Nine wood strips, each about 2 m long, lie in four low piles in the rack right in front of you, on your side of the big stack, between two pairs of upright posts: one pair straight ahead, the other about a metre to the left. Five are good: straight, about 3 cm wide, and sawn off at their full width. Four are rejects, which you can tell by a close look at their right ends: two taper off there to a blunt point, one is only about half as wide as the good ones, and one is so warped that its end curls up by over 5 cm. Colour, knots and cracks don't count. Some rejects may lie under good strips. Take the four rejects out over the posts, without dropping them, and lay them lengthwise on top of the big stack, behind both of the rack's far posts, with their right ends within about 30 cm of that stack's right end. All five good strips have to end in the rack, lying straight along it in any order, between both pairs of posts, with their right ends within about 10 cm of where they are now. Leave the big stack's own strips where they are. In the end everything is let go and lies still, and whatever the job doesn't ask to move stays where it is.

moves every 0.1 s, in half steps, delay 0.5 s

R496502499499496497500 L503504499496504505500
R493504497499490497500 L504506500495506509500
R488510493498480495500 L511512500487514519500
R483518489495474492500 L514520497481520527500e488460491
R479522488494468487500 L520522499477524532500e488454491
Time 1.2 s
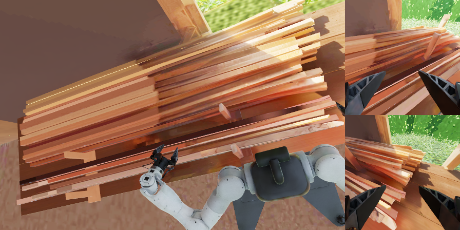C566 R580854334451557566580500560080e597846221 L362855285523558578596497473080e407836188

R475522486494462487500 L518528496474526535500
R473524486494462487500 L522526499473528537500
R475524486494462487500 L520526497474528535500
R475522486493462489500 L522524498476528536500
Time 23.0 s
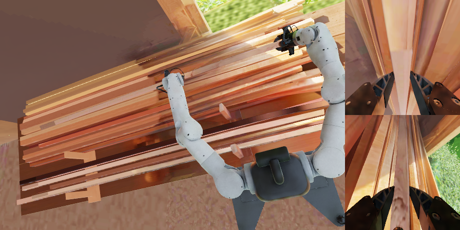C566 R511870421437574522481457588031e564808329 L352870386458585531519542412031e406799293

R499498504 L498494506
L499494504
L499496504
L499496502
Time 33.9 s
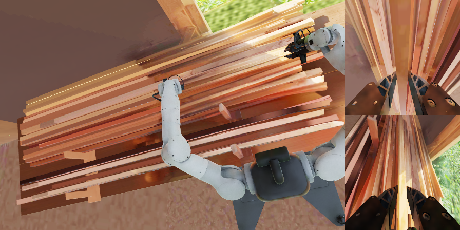C566 R520843397439578511481472594017e587791315 L361843363462591518519527406021e400774273

R496572500 L492558504
R496548499 L492536504
R496536494 L494524500
R497518497 L494512500
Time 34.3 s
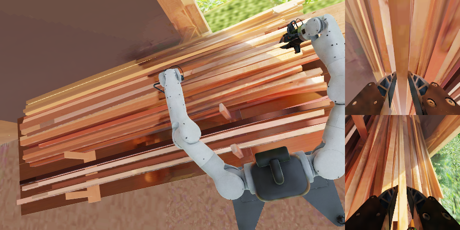C566 R517853412440579511481473594017e568798327 L358854376462591518519527406021e407787290

R498508495e493494502 L494506498
R498504495e494492500 L494502500
L494500500
L494500498
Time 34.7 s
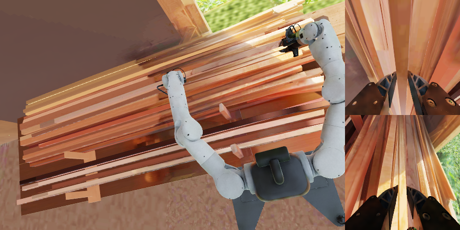C566 R516867413440580510481474595017e564805329 L357867377462591517520526405021e407794293

L494502498
L494502498
L496502499
hold
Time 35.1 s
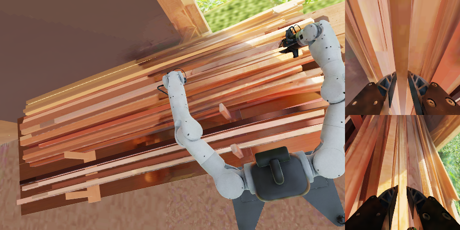C566 R516869413441580509481475595017e564805329 L357868377462591517520526406021e407795293

hold
hold
R500498500500498500520 L498500499498500499516
R499498502500498500520 L498500499498500499516
R500502504502502501516 L503502499498500499513
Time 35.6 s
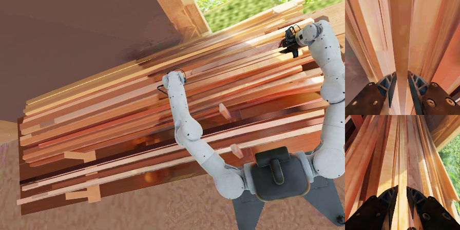C566 R516869412441580509480475595017e564805329 L357868377461591517520526406021e407795293

R500504500 L505504498
R506500500 L504504500
R506498502
hold
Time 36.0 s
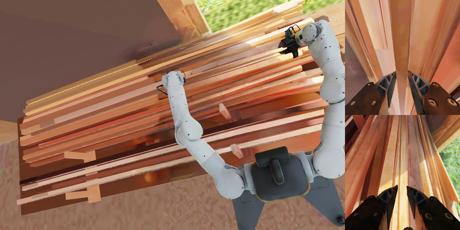C566 R516869412441580508479475594027e563805329 L356867377461591517520527406029e407795293

R503486499 L501488498
R501472496 L501476496
R505438487 L503450486
R507414475 L503430475
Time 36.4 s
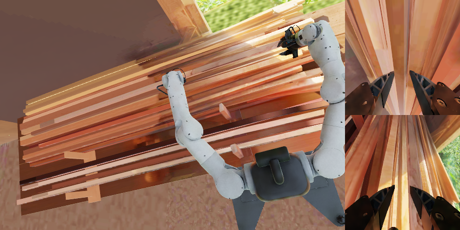C566 R515869412440580509479474594036e564805329 L356868377461591516520526406036e408795293

R517420442500500500500 L509436441
R525442409 L516454410497500501500
R532464384497500501500 L524474385
R533478376 L528486378496500499500
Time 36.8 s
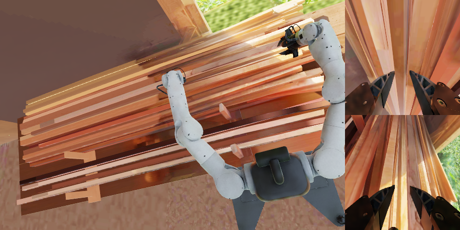C566 R515867412440580509480474594036e565803328 L357866377462591516520525405036e408794293

R532492373497500503500 L528502372494500498500
R533496371495500502500 L530508374494502498500
R530506374495500502500 L530520374494502498500
R527514376493500502500 L528528378493500497500e465526393
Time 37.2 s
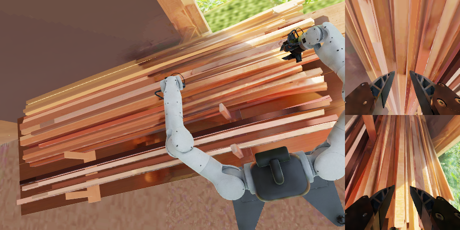C566 R518854396442581507479477595036e582791318 L360855362461591514521524405036e400780277

R525526375491502501500 L529540381491500497500e470538402
R522530378492502504500 L530546385491500497500
R522534378490500505500 L529550383491500497500
R520536377490500505500 L528550385491500497500
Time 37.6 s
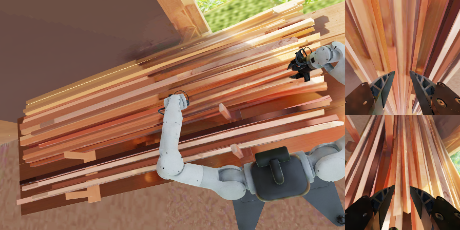C566 R524854373443582504478481596036e600790303 L364856339462592511521520404036e392774256

R520538377490502503500 L528550385491500497500
R517536378490502503500 L524550385491500497500
R517550380490502505500 L524554385491498497500
R518562383488504504500 L522558389490498498500
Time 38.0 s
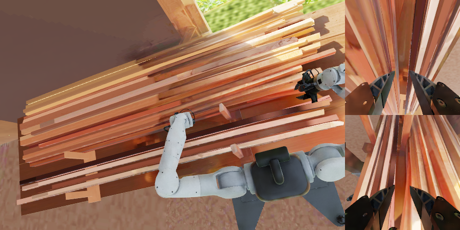C566 R530861347445584498478488597036e614803286 L370864313463593504521513403036e386780236

R512578415490504503500e490504400 L517558421492498499500
R504592448493502502500e500472438 L510556450
R506576462492500499500 L505540476e493504512
R502548477 L504526484
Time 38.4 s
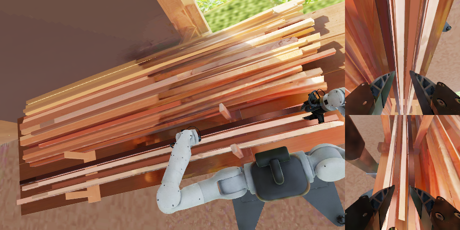C566 R537870319446584492477495597036e617827263 L376877286465594497521504402036e389779220

R501522492e504486500 L500512494
R500506496e505486504 L499506497
hold
hold
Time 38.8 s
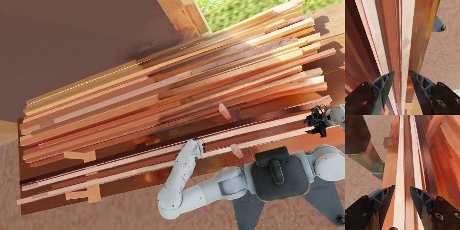C566 R539886305445583489479499598036e615831246 L379888273466594494521501402036e391777217

hold
hold
hold
hold
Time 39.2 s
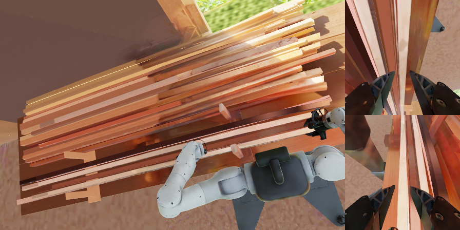C566 R539890304445583488479500598036e616829245 L379890272466594493521500402036e391777219

hold
R497508501500500500507 L500510500498500499508
R497518501500500500507 L500520500498500499508
R500536500 L500534500
R502548501 L500546500
R503548499 L501548496
R501542498 L501544496
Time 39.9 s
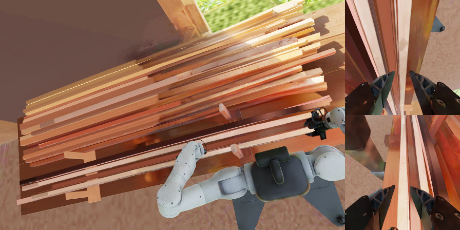C566 R539890304445583488479500598038e616828245 L379891272466594493522500402038e390778219

R501534498 L501534496
R503526499 L501526496
R502514501 L501514498
R502504501e504492508 L501504498
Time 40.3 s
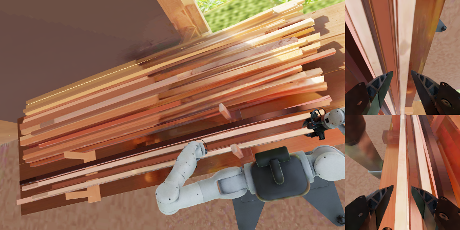C566 R539898304445582489479499598043e616828247 L379898272466594493521500402043e387783222

Re502492507
hold
hold
hold
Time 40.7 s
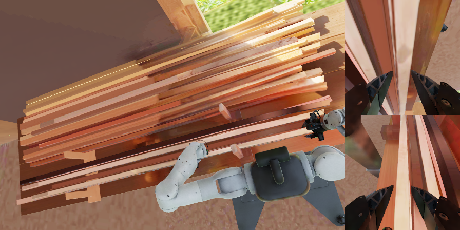C566 R539904304445582488479500598043e617827249 L379904272466594492521500402043e384788223

hold
R500502500501500498460 L500500500500502500460
R500500500501500498460 L500500500500502500460
R501500498500500500470 L501500503500500500470
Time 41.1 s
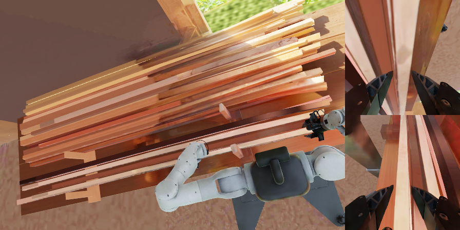C566 R539904304445583488479500598043e617826250 L379905272466594492522499402043e384789224

R499500497500500500470 L501500503500500500470
R498500499500498500470 L499500502502500501470
R500490500 L499488502
R500480500 L499478502
R498476499 L499470504
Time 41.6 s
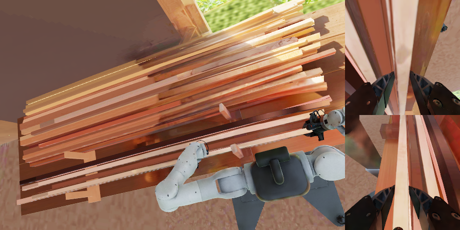C566 R539904304445583489479500598031e617826250 L379905271466594492521499402031e384788224

R498476499 L499468504
R499486497 L499478504
R497496497 L499490504
R499500497 L499494504
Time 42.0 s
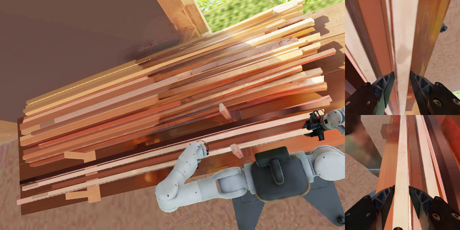C566 R539903304446583488478500598031e617826250 L379904271467594492521499402031e385787223

R499500497 L499494502
R499500497 L499496502
R499500497 L499496502
R499502497 L499496502
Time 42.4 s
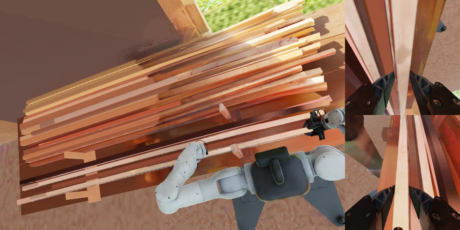C566 R539899305446583489478499598031e617826249 L379900271466594492521500402031e386784222

R499502497
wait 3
R499500504 L499500508
R496500511 L496500516
R493498531 L494502534
R489498547 L491502548
R486496565 L488502566
R485496575 L487502576
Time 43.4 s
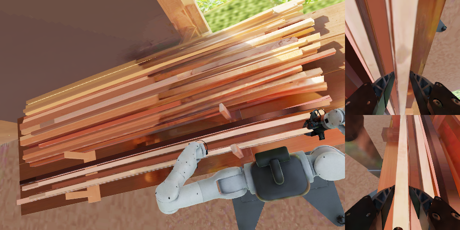C566 R539899304445583488478500598031e617826249 L379899271466594492521500402031e386784222

R487496574 L488504572
R488496566 L490506562
R493508542 L494518538
R498518523 L499526519
